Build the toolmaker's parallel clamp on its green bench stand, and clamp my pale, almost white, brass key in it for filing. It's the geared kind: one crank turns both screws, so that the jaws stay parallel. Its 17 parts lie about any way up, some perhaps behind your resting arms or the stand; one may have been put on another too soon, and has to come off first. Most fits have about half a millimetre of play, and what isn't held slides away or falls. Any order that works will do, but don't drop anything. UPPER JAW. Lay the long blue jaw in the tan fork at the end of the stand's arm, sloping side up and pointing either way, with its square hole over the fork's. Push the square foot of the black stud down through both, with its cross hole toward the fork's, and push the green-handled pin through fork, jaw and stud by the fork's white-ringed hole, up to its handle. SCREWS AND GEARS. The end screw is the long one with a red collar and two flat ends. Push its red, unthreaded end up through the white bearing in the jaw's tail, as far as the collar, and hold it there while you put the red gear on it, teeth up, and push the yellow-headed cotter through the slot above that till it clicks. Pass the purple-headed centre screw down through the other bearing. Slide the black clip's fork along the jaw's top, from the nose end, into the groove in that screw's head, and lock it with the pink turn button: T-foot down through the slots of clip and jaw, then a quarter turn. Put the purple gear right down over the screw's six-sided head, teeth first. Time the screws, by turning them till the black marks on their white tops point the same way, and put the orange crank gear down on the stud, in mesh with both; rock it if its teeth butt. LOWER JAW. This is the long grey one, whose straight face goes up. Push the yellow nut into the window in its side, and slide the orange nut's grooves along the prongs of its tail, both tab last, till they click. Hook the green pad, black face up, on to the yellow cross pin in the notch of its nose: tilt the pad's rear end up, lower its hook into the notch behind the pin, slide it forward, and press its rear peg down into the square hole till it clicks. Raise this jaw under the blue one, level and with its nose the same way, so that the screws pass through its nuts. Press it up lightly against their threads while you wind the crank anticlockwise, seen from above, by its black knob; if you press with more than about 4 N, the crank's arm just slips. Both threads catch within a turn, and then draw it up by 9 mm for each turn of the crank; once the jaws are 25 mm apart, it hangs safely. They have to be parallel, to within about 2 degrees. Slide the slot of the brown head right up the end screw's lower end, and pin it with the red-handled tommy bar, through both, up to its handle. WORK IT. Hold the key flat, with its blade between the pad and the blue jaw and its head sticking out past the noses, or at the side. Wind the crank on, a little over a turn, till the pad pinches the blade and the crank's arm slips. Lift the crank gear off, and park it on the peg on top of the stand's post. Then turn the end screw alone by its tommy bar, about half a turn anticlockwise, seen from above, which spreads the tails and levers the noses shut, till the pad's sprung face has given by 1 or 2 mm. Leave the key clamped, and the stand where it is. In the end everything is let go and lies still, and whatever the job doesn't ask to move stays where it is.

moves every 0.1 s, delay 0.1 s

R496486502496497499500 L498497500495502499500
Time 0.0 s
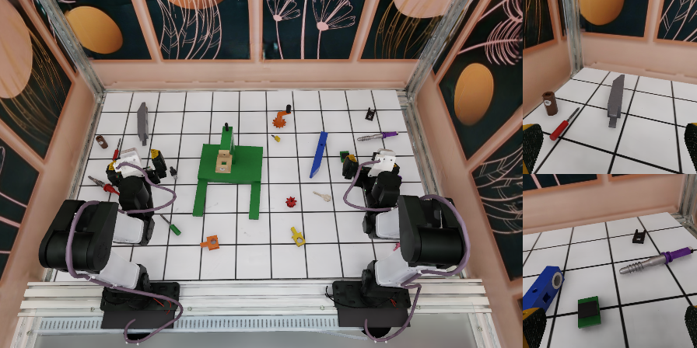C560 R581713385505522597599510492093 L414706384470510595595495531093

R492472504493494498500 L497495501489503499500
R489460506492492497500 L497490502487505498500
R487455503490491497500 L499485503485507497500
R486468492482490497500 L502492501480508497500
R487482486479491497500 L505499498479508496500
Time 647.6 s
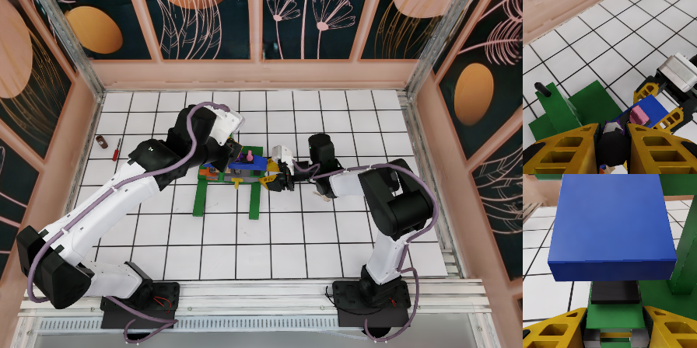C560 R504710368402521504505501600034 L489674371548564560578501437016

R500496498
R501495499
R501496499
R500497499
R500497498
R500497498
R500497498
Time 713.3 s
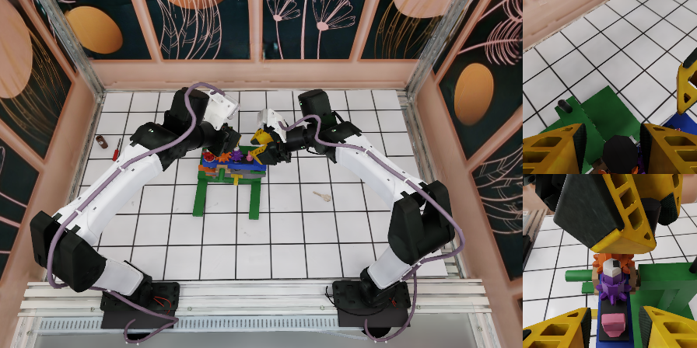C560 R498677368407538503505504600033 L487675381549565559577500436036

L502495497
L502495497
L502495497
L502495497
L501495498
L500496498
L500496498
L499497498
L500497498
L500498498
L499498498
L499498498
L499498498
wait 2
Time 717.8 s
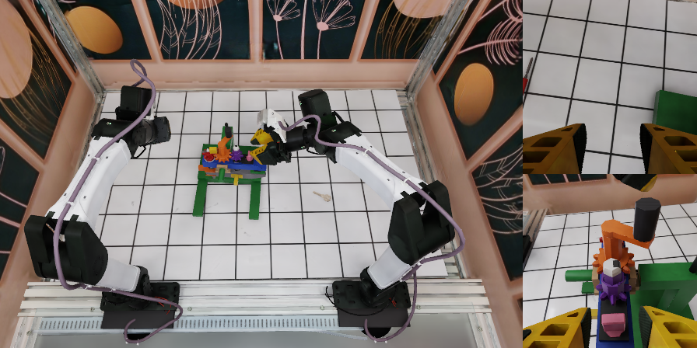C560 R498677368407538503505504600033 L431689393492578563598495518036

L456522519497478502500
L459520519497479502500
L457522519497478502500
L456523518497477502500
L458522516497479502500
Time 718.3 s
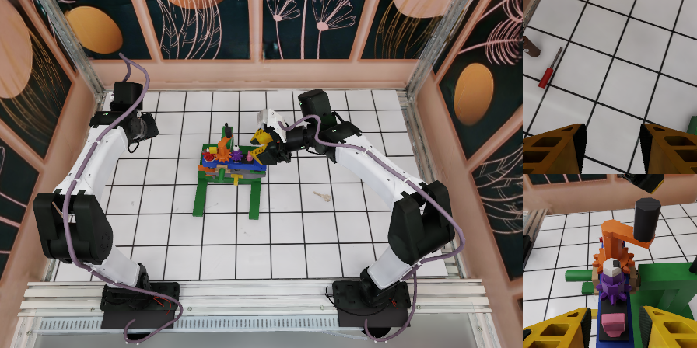C560 R498677368407538503505504600033 L418696398479581555592496540036

L456524515496478502500
L455526515496477501500
L458526513496479501500
L456530510494478501500
L455532508494478501500
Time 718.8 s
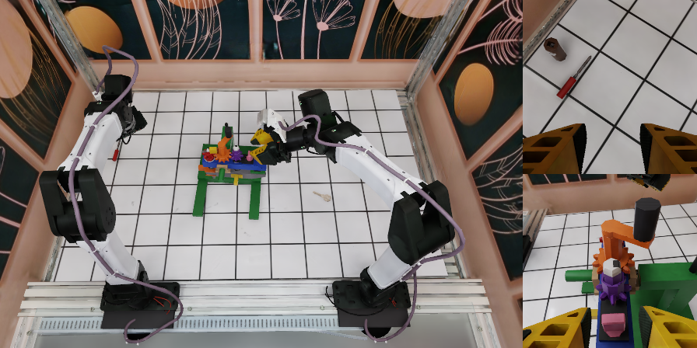C560 R498677368407538503505504600033 L405702405469582548580495560036

L458531506493479501500
L457535502492478501500
L458536501491478500500
L460537499491479500500
L469533494491484501500
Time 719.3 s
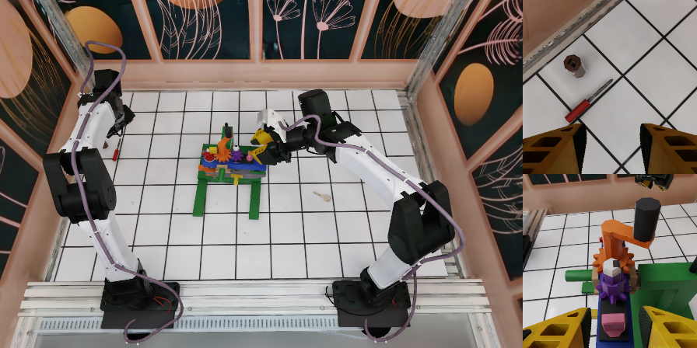C560 R498677368407538503505504600033 L391709412462583540565493576036

L474531490490486501500
L477529490490487501500
L476529492491487501500
L477531489490488501500
L479531487490489501500
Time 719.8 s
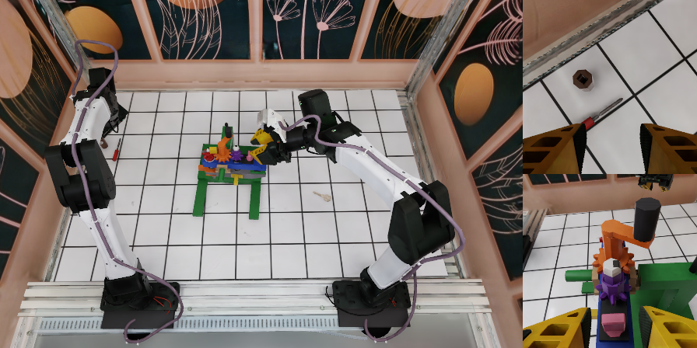C560 R498677368407538503505504600033 L384713415459585534554492584036

L481528487490490501500
L483526488490491501500
L483526488490491501500
L483527487490492501500
L484528486489492502500
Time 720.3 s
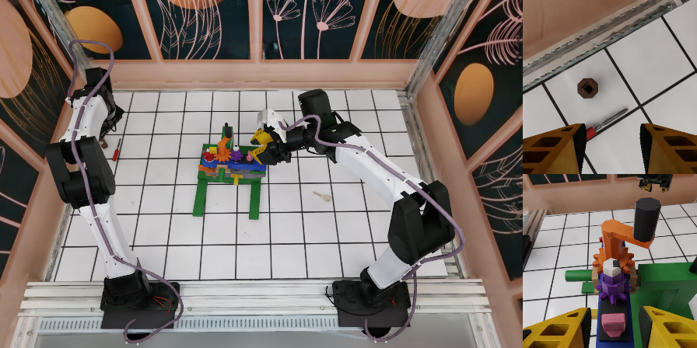C560 R498677368407538503505504600033 L381716416459586531548491587036

L486526485489493502500
L489524485490494502500
L490523485490495502500
L490522485490496502500
L490522485490496502500
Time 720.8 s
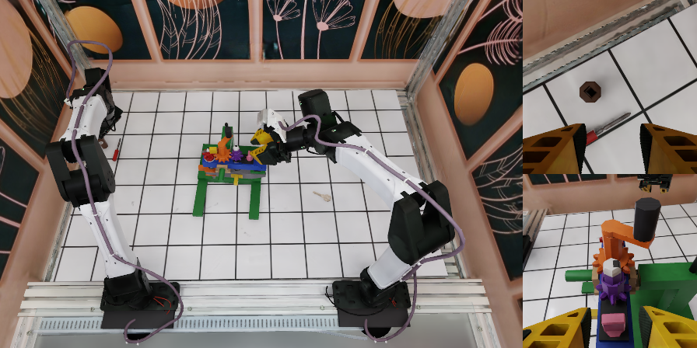C560 R498677368407538503505504600033 L379717416458586529546492589036

L491520486491496502500
L494513490494497501500
L497505495497499501500
hold
hold
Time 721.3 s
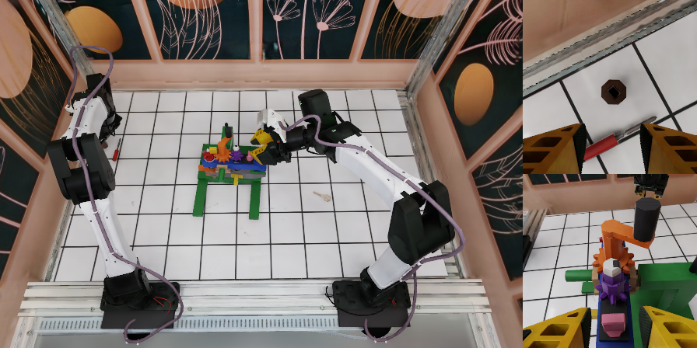C560 R498677368407538503505504600033 L377722412456587520543501590036

hold
hold
L496509503500502500516
L492516506500504500516
L490521508501505500508
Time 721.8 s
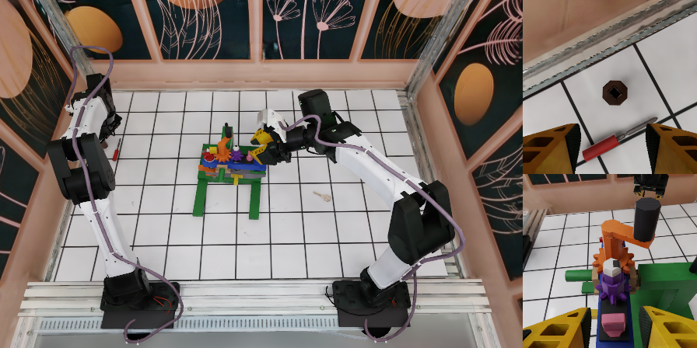C560 R498677368407538503505504600033 L376723412456587520543501590047

L490524509501505500500
L493522509501504500500
L497520509501504499500
L499517508501504499500
L499515508502504499500
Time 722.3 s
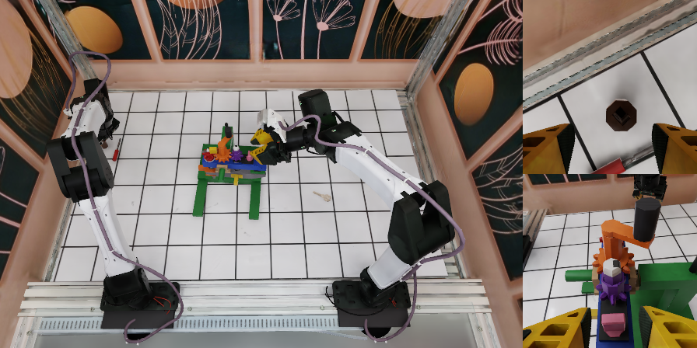C560 R498677368407538503505504600033 L372728413455587519543502590051

L498514508502504499500
L498515508502504499500
L499516507501503498500
L500516506501503498500
L501512506502503498500
